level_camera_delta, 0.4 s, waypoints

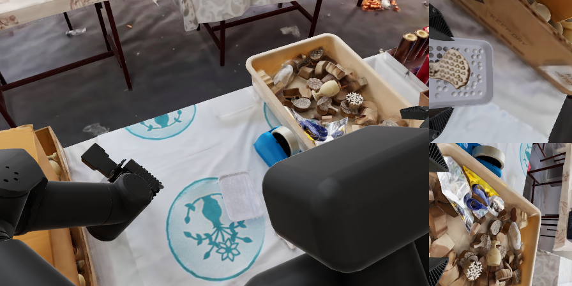R 427 705 581, -55 59 59, 73 0 68, 108. L -266 867 451, -43 86 27, 53 0 85, 90. Camera 880, 0 80 59, 100 0 0

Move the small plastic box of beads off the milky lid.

L545475487500512499488
